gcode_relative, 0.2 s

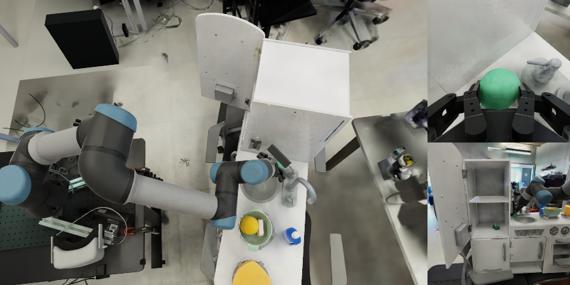R 908 69 120, 48 34 -81, 57 -82 0, 45. Camera 633 -270 1133, 3 41 -91, 100 -7 0

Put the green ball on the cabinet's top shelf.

G91 G1 X-20.3 Y-5.3 Z28.3 A0.0 B-1.6 C-1.4 S5.3
